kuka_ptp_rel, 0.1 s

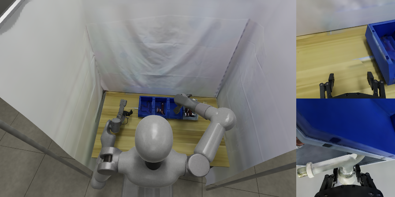R joints 102 30 -132 -79 -17 22 65, 582 -324 94, 43 -53 -73, 78 63 0, 37. L joints 7 20 4 -126 -29 61 10, 458 218 89, 80 -12 -58, -15 -99 0, 70. Camera -190 33 1282, 55 1 -84, 7 -100 3

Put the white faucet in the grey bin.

R: PTP_REL {A1 -0.33, A2 -0.17, A3 0.00, A4 0.32, A5 0.00, A6 0.01, A7 -0.18}
R: GRIP(25.0)
